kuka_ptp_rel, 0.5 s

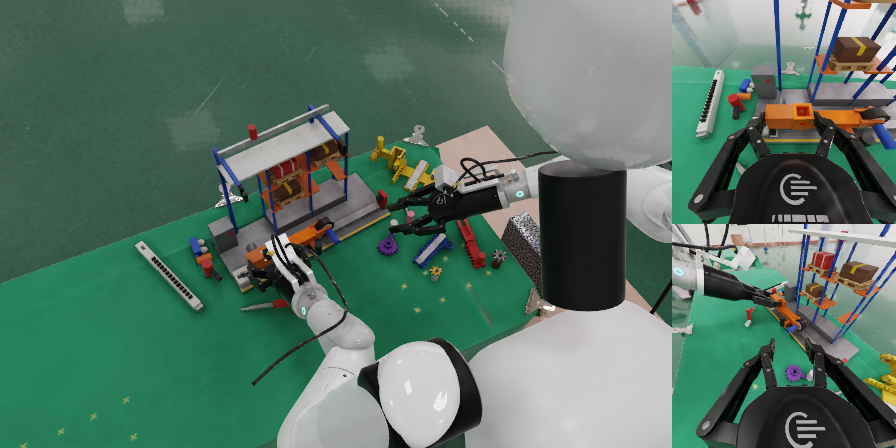R joints 63 -57 -37 30 -56 -68 -24, 490 -73 151, 40 81 -44, 90 -43 4, 52. L joints -40 77 56 -65 52 -45 -10, 574 200 68, 87 10 -48, 12 -99 1, 81. Camera -133 351 1196, 52 -24 -82, -42 -91 0

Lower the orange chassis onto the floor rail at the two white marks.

R: GRIP(52.6)
L: PTP_REL {A1 -1.01, A2 -0.40, A3 2.84, A4 0.61, A5 -0.55, A6 -1.22, A7 -2.11}
L: GRIP(39.7)
